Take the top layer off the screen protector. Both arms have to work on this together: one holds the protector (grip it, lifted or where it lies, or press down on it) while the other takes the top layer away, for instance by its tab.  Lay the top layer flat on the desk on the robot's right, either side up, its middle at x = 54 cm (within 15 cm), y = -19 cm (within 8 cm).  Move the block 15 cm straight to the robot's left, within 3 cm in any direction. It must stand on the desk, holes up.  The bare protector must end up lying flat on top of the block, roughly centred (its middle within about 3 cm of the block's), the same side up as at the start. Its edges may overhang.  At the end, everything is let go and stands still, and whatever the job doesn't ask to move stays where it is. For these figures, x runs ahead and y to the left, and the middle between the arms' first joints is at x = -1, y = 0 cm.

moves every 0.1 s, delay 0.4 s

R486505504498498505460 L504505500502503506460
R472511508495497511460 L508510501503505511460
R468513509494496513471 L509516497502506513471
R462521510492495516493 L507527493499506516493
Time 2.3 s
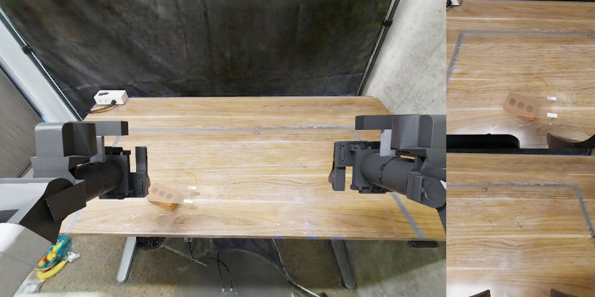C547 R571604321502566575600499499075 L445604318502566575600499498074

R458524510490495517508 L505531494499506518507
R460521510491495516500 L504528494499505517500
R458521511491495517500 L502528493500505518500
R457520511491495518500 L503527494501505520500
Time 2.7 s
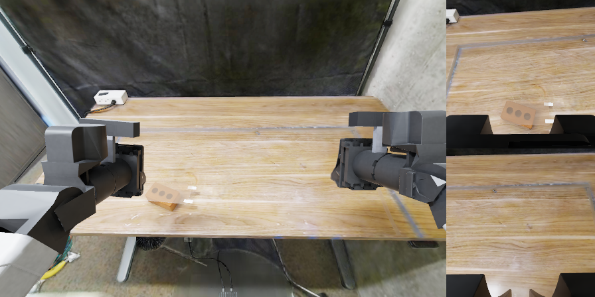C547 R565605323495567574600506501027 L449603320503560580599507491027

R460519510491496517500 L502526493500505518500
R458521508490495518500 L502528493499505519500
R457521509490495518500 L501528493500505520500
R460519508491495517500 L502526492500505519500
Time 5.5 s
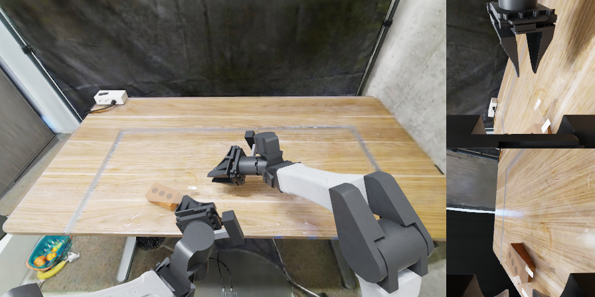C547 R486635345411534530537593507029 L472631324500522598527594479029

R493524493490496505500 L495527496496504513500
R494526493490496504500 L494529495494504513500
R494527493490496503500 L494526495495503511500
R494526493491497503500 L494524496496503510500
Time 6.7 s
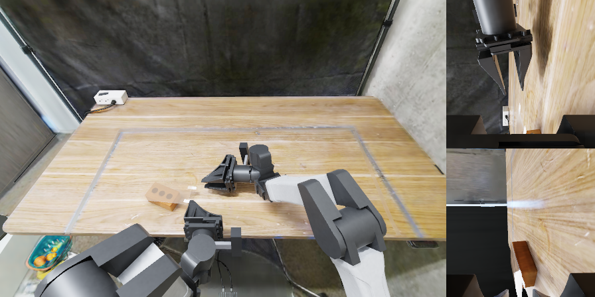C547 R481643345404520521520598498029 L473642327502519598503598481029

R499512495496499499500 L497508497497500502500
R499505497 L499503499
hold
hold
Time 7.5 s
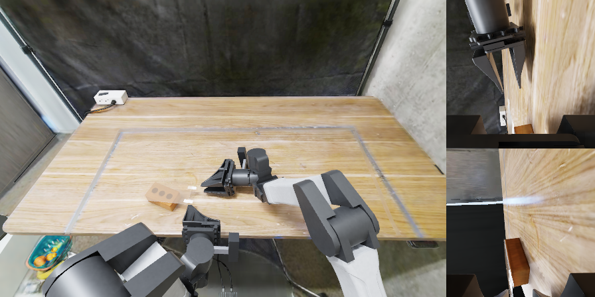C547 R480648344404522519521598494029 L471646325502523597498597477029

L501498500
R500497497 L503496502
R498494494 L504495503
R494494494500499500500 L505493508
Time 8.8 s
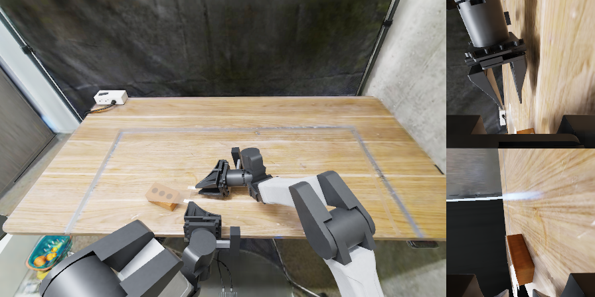C547 R476646342404522515521598494029 L472646329500524597498597476029

R498500503 L503503506
R499500503 L503502505
R499500503 L503502505
R500500503 L503502505
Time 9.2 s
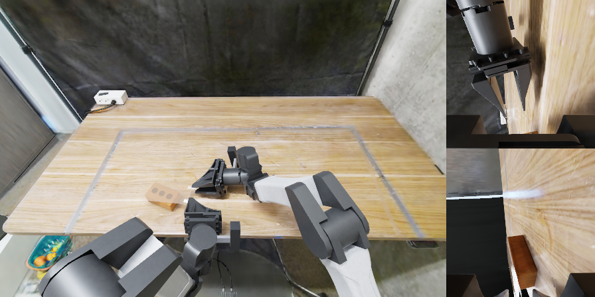C547 R473646342403522513522597494029 L472645331499523597499597477029

R500501502 L502502504
L501501502
hold
hold
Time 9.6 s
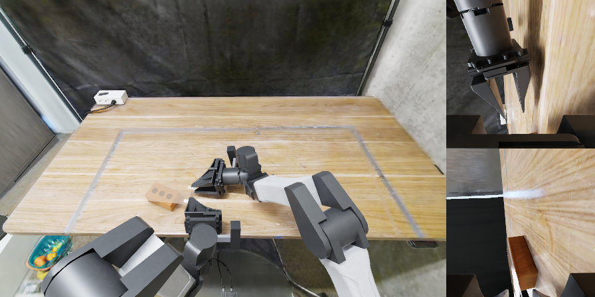C547 R473646342403522513521598494029 L472645331499524597499597476029

hold
hold
hold
hold
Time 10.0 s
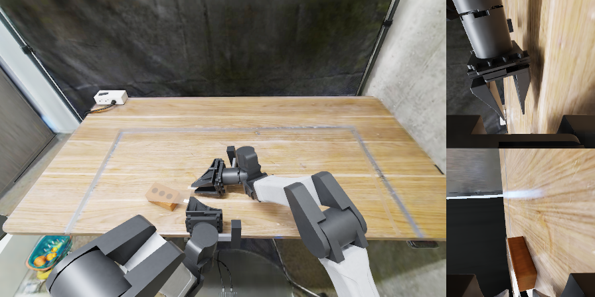C547 R473647343403522513521598494029 L472646332499524597499597476029

R500499501501500500471 L500499501501500500471
R500499501501500500471 L500499501501500500471
R500499500501500500485 L500499500500500500485
R501500500
L499497499
L499493499
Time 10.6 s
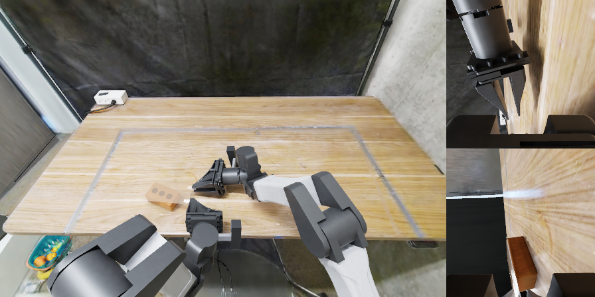C547 R473647343403522513521598494008 L472646332499523597499597477008

L497481498500500500499
L494468498502501500499
L492457497506503499499
L491451495508504498499
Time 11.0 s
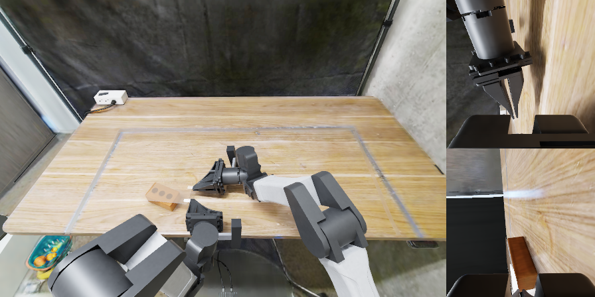C547 R473647343403522513521598495002 L472645333499523597499597477002

R504492501500502503498 L495463490505506501500
R507484502501504505498 L501474487502506502500
R518481503499507507498 L509486485498506502500
R529479505497510508499 L514492483496506502500
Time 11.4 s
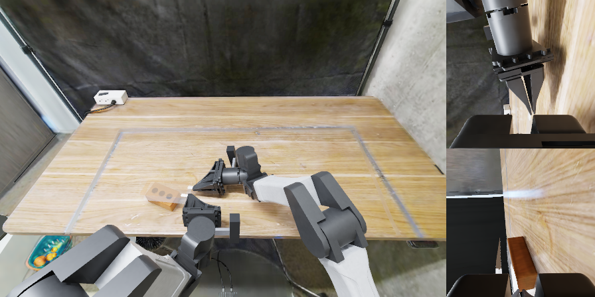C547 R473647343403522513521598495002 L471636333499521598500598479000

R541477511497513506499 L517494484496506501500
R546475515497514504499 L516493486498505499500
R547475516499514503499 L515492489499504498500
R545477515500514502499 L519491491499504498500
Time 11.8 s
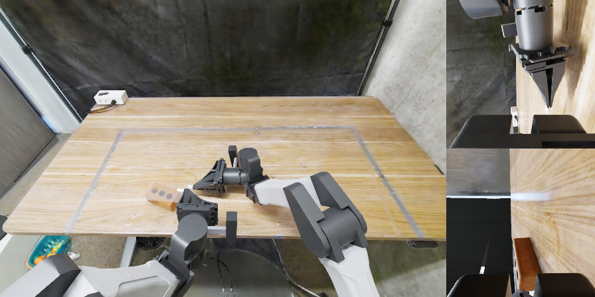C547 R474645343402515516515599499001 L471629331503521598498598479000

R545480514500513501500 L523491493500504497500
R544481514501513501500 L525488496501503496500
R545480514502513501500 L531491501501502497500
R545479514502513501500 L535497504501502498500
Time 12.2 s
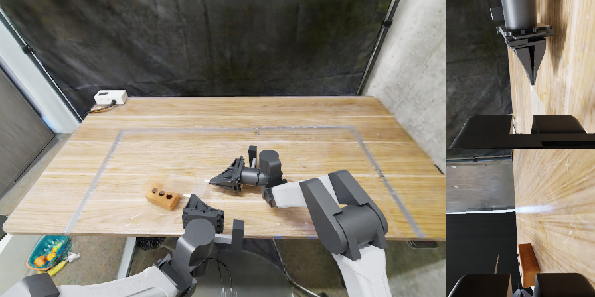C547 R488643347405512528511599495001 L476630327509528596493596473000

R544479513502513501500 L539503506501502499500
R545479513503513501500 L538507505500502499500
R545480512502513501500 L539505506500502499500
R545480512502513501500 L539503507
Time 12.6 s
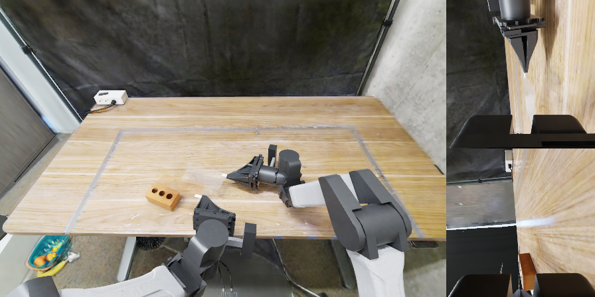C547 R502642352409512539510599492001 L485629327515529595493596472000

R545480512502513501500 L540504507501502499500
R545480512502513501500 L539507506500502499500
R544480512502513501500 L539508505499502500500
R545480512502513501500 L540507505499502500500
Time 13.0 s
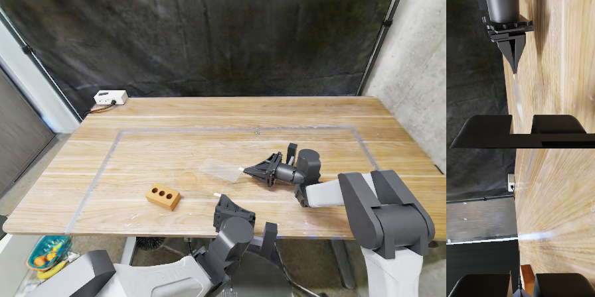C547 R516640356414511550508599492001 L499632329519531593491595471000

R545480511503513500500 L541506505500502499500
R545480511503513500500 L540506505500502499500
R545480511503513500500 L540508505500502500500
R545480511502513500500 L540508505500503500500
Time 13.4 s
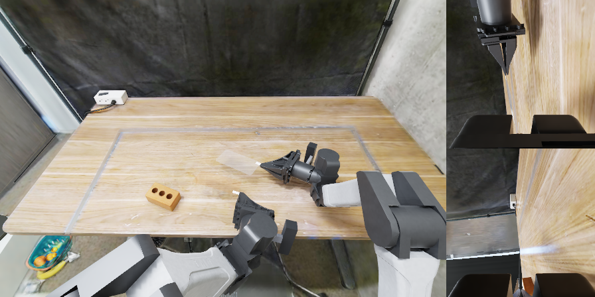C547 R531639361421511560507599491001 L512636333523532592490595470000

R545479512503513500500 L540508504500503500500
R546478513503513500500 L540509504499503500500
R547476515503513500500 L542509504499503500500
R547475517503513500500 L543509504499504499500
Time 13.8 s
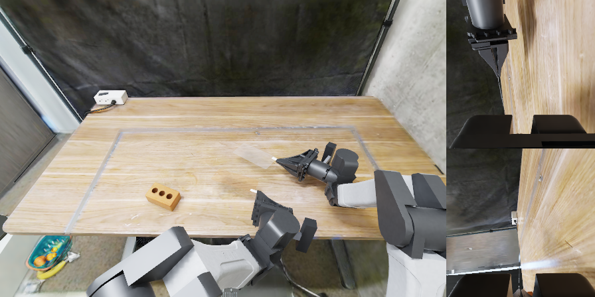C547 R545638365428511569506599490001 L525638336526533591489594469000

R547475518504513500500 L541510503499504499500
R547477517504514500500 L538511502499505499500
R547481516502514501500 L537512502499505500500
R533486512501510501500 L537514503499505500500
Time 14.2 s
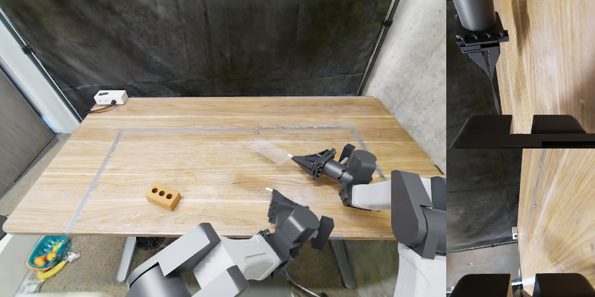C547 R559637368437511577504599489001 L538642339529534589487594469000

R520489508501507501500 L536514502499505500500
R508493505500504501500 L532514501499506500500
R504495504 L523510498499505500500
R504495504 L520508498499504501500
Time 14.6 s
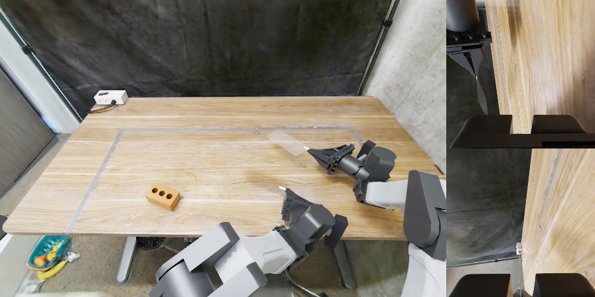C547 R572633372446509584503600492001 L549645342532535588486594468000

R504495504 L519507498499504501500
R503495503 L520507498499504500500
R503495502 L518508496499503500500
R502497501 L517508496499503501500
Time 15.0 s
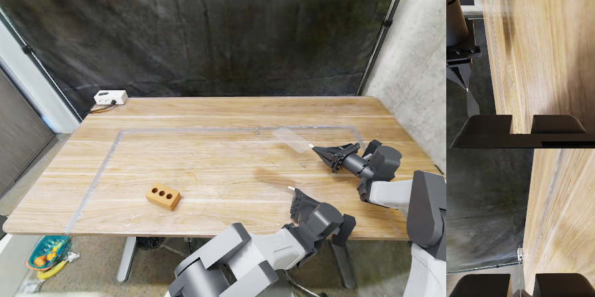C547 R575632373449508585503600492001 L557649344535536586485593468000

R501496501 L516508495500503501500
R501496500 L515507495500503500500
R501497500 L515507496500503501500
R500497500 L513507495499503501500
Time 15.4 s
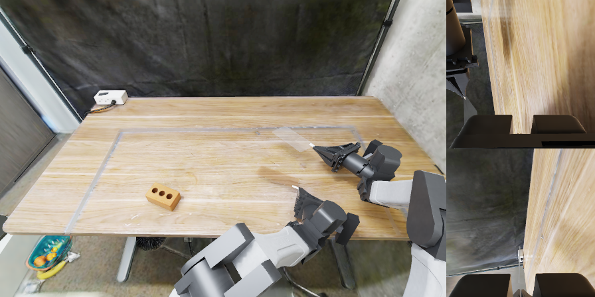C547 R576632374450508586502600491001 L561650345537536586485593467000

R500497500 L510506494
R500497500 L509505494
R500497500 L508505494
R500497500 L508505494
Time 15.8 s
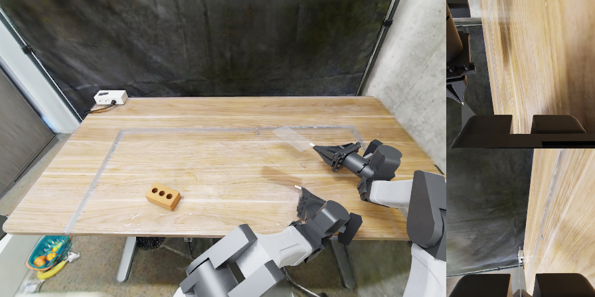C547 R576632374450508586502600491001 L563651346538536585485593467000

R500497500 L507505493
R500498500 L506505494
R500498499 L504504496
R500498500 L502503498
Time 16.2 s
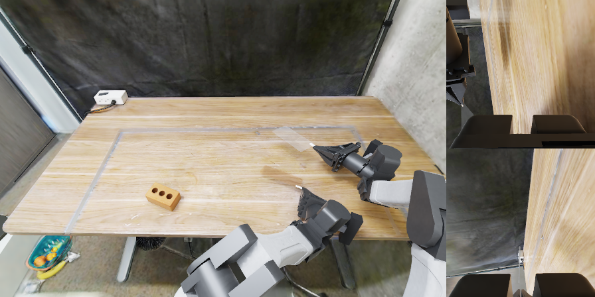C547 R576632374450508586502600491001 L564651346538537585484593467000

R500498500 L499502500
R500498500 L499502500
R500498500 L499502500
R500498500 L499502500
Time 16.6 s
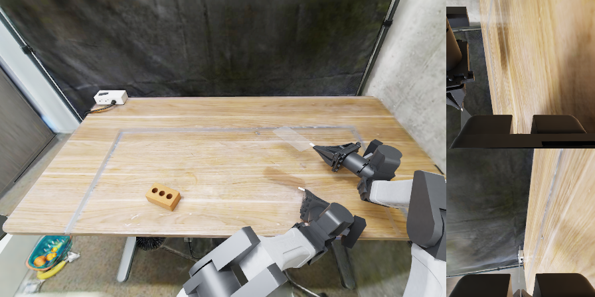C547 R576632374450508586502600491001 L566652345539537584484593467000

R500498500 L499502500
L499502500
R500498500 L499502500
L499502500
L499502500
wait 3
R502500503 L499501500500500500518
R504500507 L499501500500500500518
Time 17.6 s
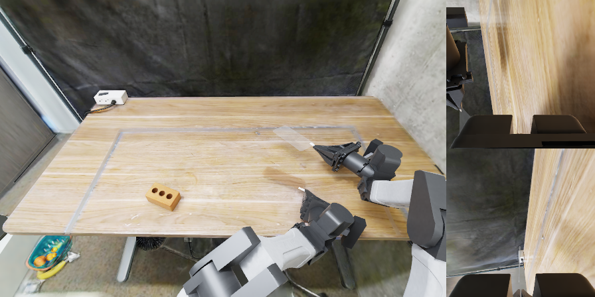C547 R576631374450508586502600492001 L566652344539537584483593467000

R506501510 L499501500500500500514
R507505511
R507512511 L499497501
R507519511496500501500 L499497501
R507526511495500501500 L498498498493499503500
R507532511494500502500 L496498495486499507500
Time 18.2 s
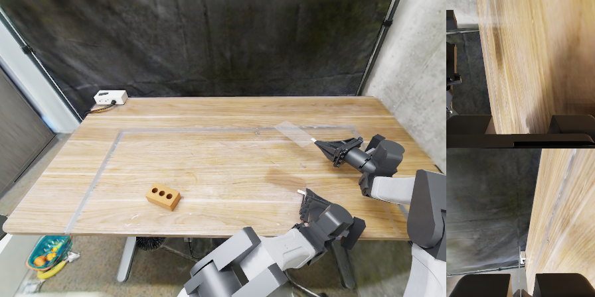C547 R577627377450506587503600495001 L566653344540538584483593467018

R505536507494500502500 L494493490481499507500
R502535504494499502500 L492492484479499505500
R501533501494499502500 L487488481480498502500
R501531501494499502500 L484484480481498500500
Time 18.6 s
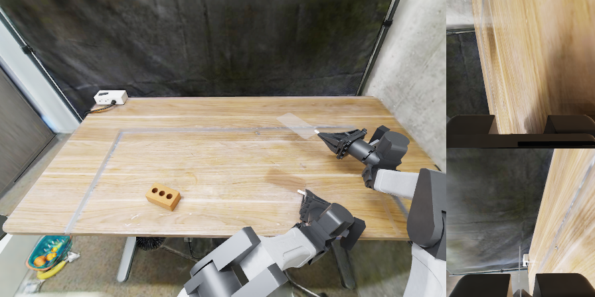C547 R579622381451504587504600498001 L566654344538543582478590463016

R500532500494499502500 L477479482487498497500
R500532500494499502500 L472474485492498494500
R500529499494499502500 L464471487495498495500
R500520499496499501500 L473471495498498495500
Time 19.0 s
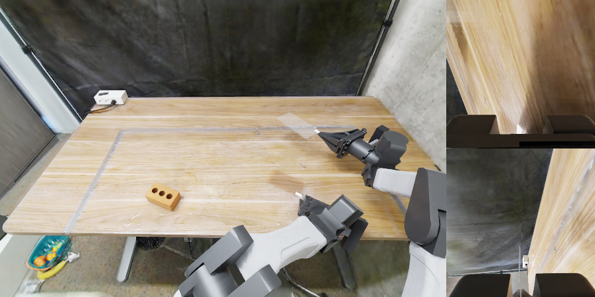C547 R580623382451504587504600497001 L560654338528565571465575444015

R499508499 L474466497500498494500
L470464495501499494500
L463462491500499495500
L475465497501499495500
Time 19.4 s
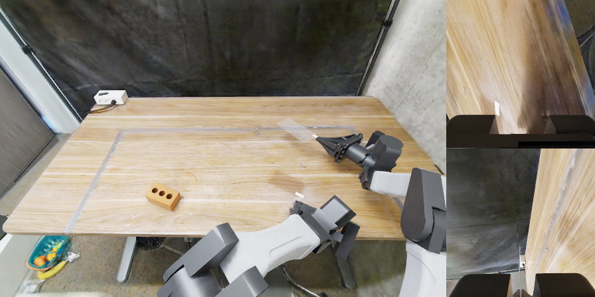C547 R580630382451508587502600492001 L551654331526574562463567435016

L475465497501499495500
L470468494501500496500
L462469490500500497500
L473470496501500497500
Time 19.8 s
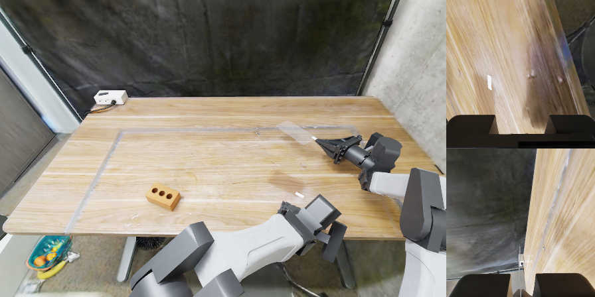C547 R580631382450508586502600492001 L540650328525576560464565433016

L472471498501500497500
L467475497499500498500
L458477496497500500500
L456477503496499500500
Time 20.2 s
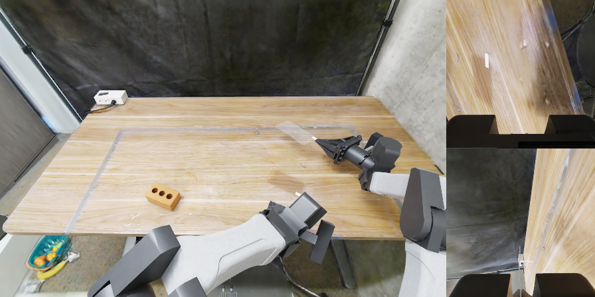C547 R580631382450508586502600492001 L530645325525577559465564431016

L457480507496500500500
L458484509495501501500
L469487506496502500500
L471487506496502500500
